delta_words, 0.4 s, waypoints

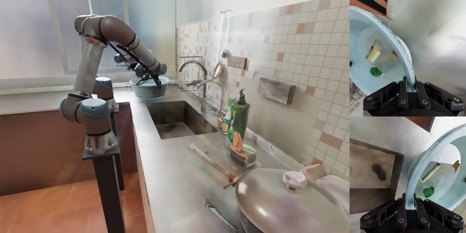R -134 356 1511, 18 86 48, -49 -34 80, 24. L -305 358 1787, 51 86 -5, -49 33 80, 24. Camera 701, 0 38 92, 100 0 0

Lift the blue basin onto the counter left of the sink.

R right 21 down 9 away 146 ccw 7 close 24 L left 9 down 9 away 124 ccw 6 close 24
